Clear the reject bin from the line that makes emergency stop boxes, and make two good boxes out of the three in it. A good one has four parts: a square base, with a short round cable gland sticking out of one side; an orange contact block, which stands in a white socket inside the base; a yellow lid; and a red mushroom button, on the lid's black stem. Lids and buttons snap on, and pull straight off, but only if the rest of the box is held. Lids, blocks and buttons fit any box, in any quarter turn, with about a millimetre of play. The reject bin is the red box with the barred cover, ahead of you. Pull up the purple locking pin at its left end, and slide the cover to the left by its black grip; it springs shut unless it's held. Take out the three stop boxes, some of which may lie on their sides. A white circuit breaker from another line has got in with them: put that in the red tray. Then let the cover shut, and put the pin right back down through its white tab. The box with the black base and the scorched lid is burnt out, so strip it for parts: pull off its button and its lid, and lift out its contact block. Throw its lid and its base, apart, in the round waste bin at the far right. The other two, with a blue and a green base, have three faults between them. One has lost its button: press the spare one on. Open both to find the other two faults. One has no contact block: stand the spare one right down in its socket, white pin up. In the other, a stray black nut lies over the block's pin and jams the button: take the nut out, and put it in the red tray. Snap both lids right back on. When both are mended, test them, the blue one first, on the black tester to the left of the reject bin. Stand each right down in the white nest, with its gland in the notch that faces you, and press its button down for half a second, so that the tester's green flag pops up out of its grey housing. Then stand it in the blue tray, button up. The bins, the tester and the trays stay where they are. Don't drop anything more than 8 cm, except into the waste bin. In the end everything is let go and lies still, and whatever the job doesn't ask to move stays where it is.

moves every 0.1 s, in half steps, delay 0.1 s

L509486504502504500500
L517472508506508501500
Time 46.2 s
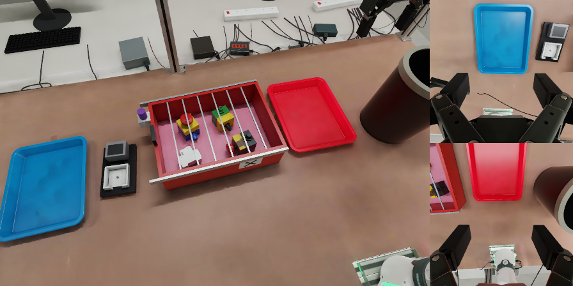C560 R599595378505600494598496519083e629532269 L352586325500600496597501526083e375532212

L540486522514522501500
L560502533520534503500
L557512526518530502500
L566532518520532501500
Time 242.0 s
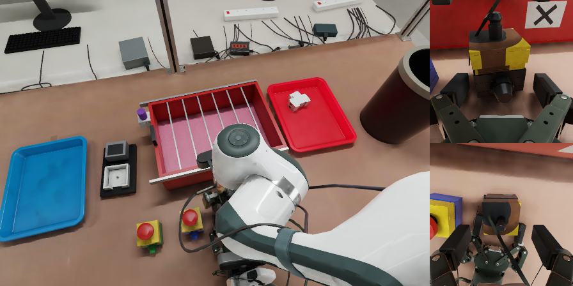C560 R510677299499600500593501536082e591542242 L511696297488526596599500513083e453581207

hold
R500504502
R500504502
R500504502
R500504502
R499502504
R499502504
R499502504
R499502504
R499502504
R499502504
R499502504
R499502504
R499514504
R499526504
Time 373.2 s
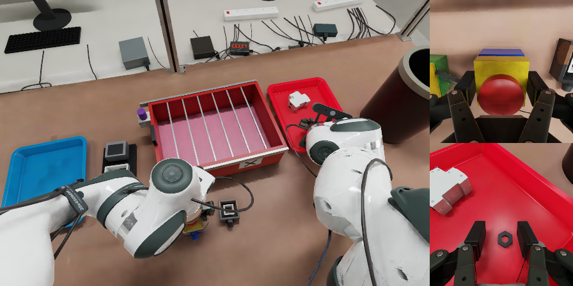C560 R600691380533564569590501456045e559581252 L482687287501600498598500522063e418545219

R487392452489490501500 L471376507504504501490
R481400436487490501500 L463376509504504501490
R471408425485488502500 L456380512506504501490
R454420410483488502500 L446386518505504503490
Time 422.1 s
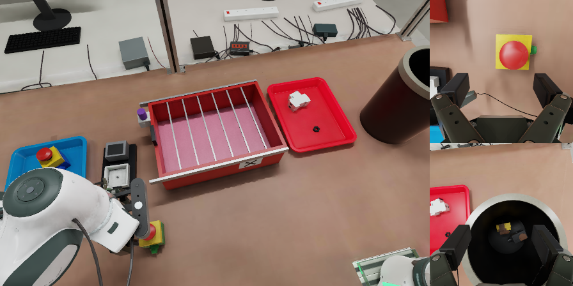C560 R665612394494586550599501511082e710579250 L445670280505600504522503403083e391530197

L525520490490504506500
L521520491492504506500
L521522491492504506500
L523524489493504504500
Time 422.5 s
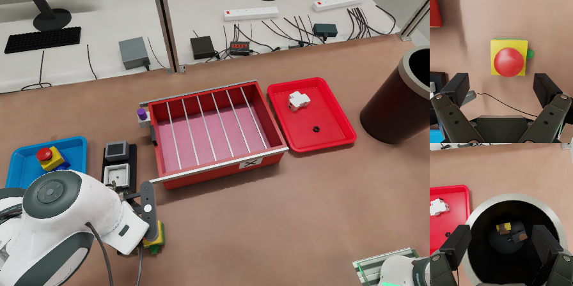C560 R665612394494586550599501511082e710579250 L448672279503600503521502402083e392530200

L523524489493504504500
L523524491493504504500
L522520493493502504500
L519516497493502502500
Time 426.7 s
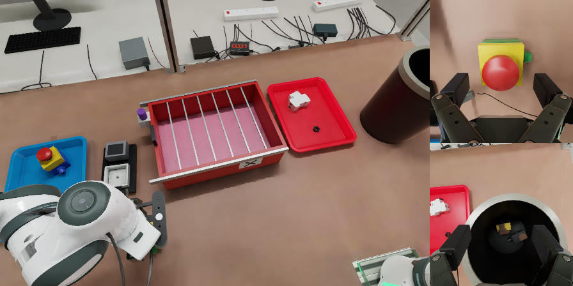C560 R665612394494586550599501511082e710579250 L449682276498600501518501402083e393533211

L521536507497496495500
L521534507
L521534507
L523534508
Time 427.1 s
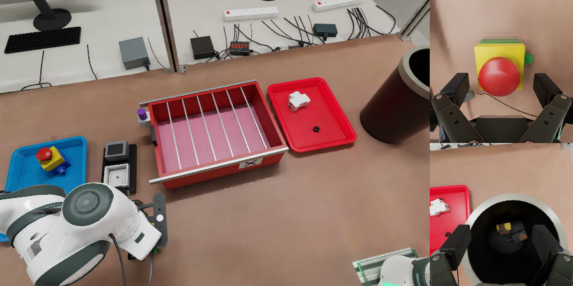C560 R665612394494586550599501511082e710579250 L448685276498600500518500402083e393534214

L523534508
L523528508
L522524510
L522518510
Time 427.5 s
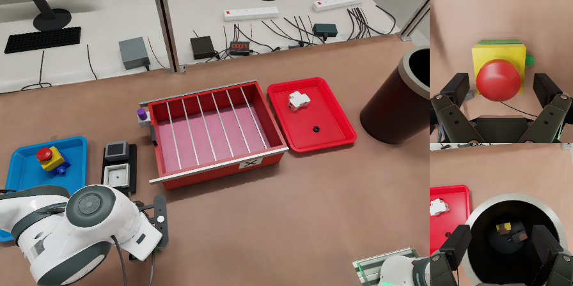C560 R665612394494586550599501511082e710579250 L448687276498600500518500402083e393535216

L522516510
L522516510
L522516510
L520514509
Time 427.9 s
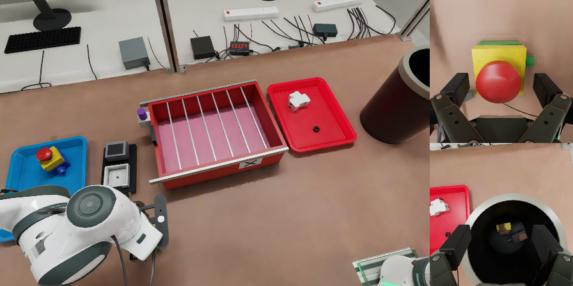C560 R665612394494586550599501511082e710579250 L449688276499600500518500402083e393535217

L517512508
L511508507
L503502503
hold
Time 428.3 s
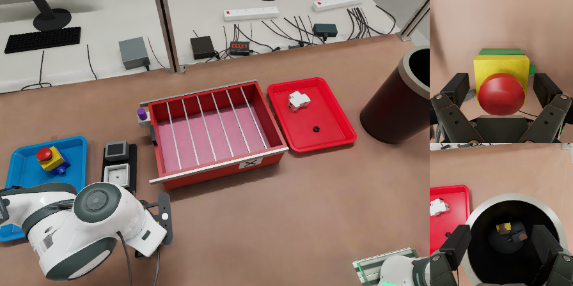C560 R665612394494586550599501511082e710579250 L451690277500600499520499402083e394537220

L496494499
L496494499
L496494499
L496494499
L496494499
L496494499
L496494499
L496494499
L497496497
L495498495
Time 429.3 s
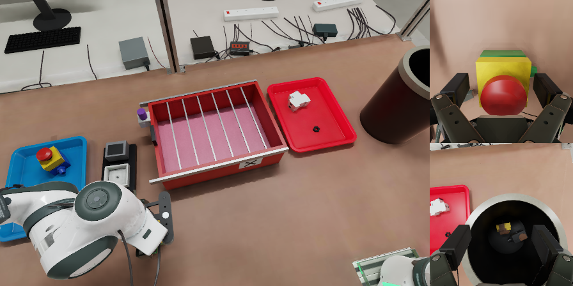C560 R665612394494586550599501511082e710579250 L452690278501600499520499402083e394537221

L495500495
L496502493
L495502495
L495502495
L497500497
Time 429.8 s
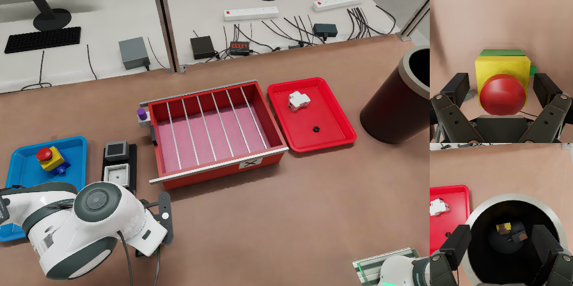C560 R665612394494586550599501511082e710579250 L451690278500600499519499402083e394537220

hold
hold
hold
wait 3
L500500500500500500460
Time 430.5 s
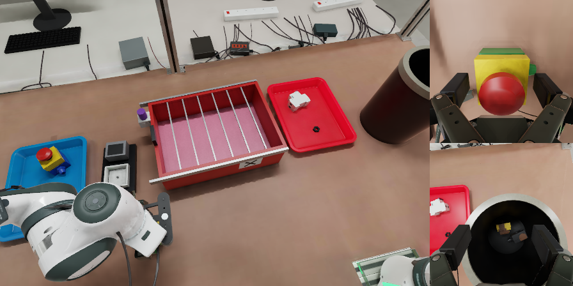C560 R665612394494586550599501511082e710579250 L451689277500600499519499402083e394536220

L500500500500500500460
L500500500500500500460
L500500500500500500460
L500500500500500500460
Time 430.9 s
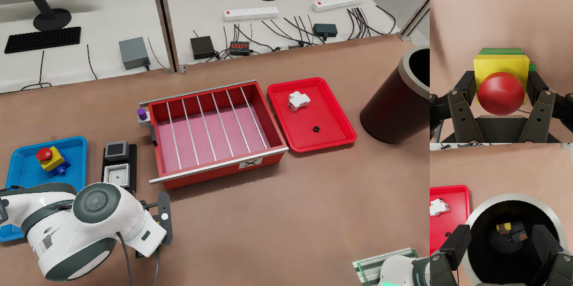C560 R665612394494586550599501511082e710579250 L451689277500600499519499402063e394536220

L500500500500500500460
L500500500500500500460
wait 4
L500480500
L500462500
L500432500
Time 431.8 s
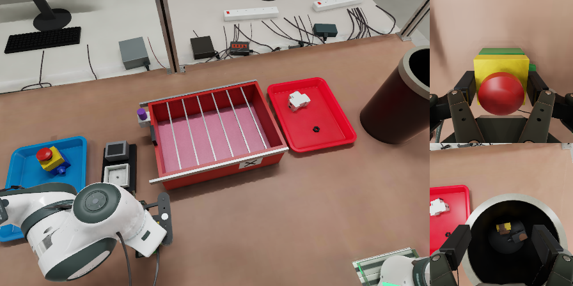C560 R665612394494586550599501511082e710579250 L451689277500600499519499402063e393536219

L501408502
L499392506
L496384507
L495384511
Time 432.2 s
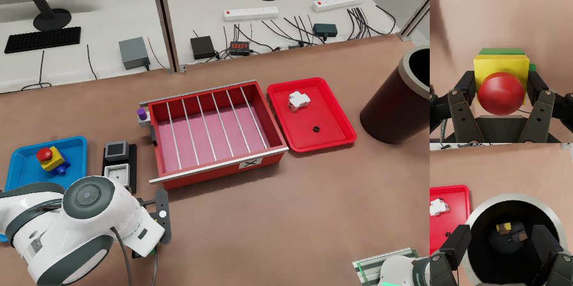C560 R665612394494586550599501511082e710579250 L451679276499600499520499402063e393533210

L497386514
L497390520
L498390524
L494390533499504496490
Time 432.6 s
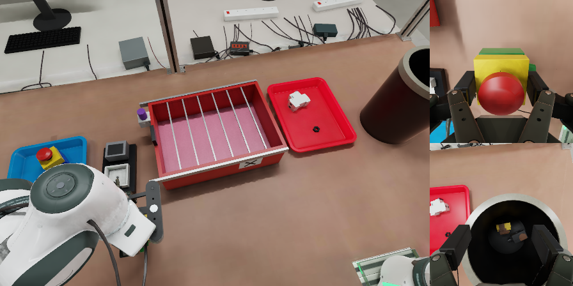C560 R665612394494586550599501511082e710579250 L449664277498600500520501402063e392530195

L490390541498504493490
L481390553498504493490
L475390562496504493490
L465398574496504493490
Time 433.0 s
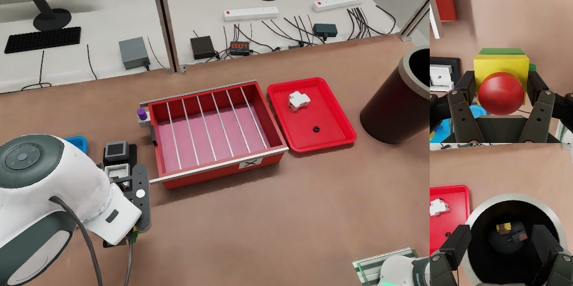C560 R665612394494586550599501511082e710579250 L445650282497600501520502402063e390529188

L461404585496504491490
L458424588496504491490
L455440590496506493490
L470462573495506495490
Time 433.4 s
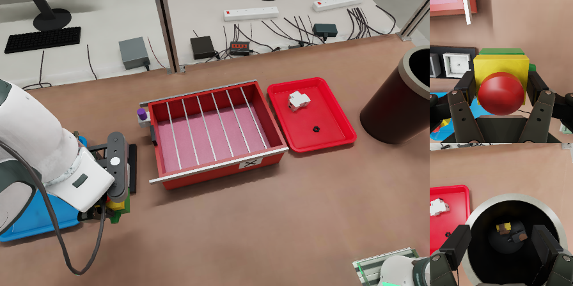C560 R665612394494586550599501511082e710579250 L437637292498600501520502402063e389529187

L469478577495506495490
L467490585497508497490
L473496576497508497490
L467506583495506497490
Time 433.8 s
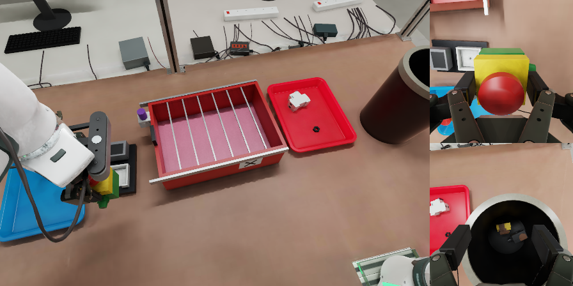C560 R665612394494586550599501511082e710579250 L430634299499600501520502402063e388529190

L462514589495506497490
L468514581497506497490
L467528585497508497490
L468542587499508498490
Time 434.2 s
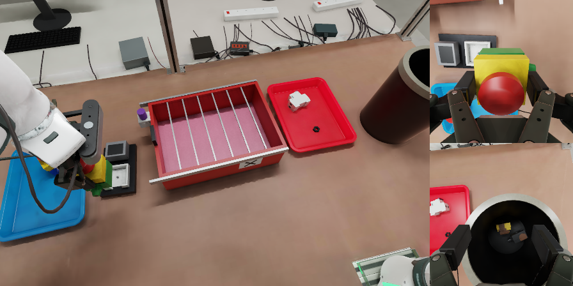C560 R665612394494586550599501511082e710579250 L424636307499600500519500402063e387530197

L471546585499508496490
L471560584499506496490
L472570580499506496490
L481560569499506496490
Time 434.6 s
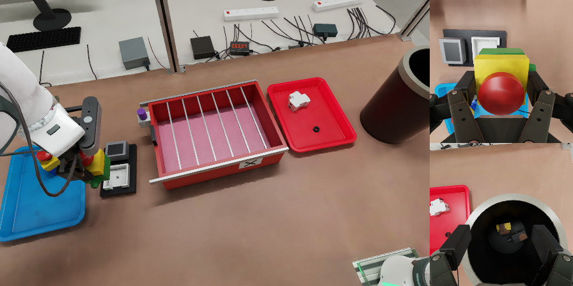C560 R665612394494586550599501511082e710579250 L418643314498600499518500402063e386531206

L487568561499506496490
L488576557501506496490
L489586553501506496490
L488594549
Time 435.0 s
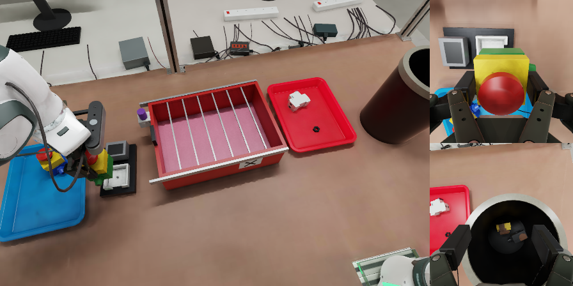C560 R665612394494586550599501511082e710579250 L416653318499600499518499402063e385533214

L492574539
L494570532
L497562528
L498558526
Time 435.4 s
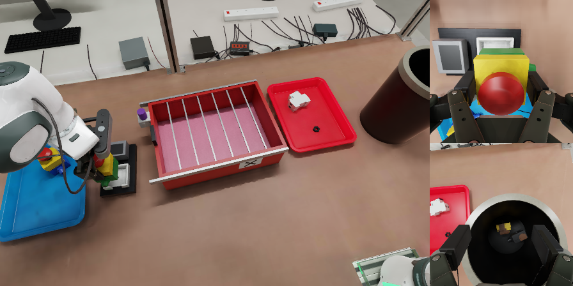C560 R665612394494586550599501511082e710579250 L415664321500600498517498401063e384536222

L497548522
L497544520
L498540518
L498538518
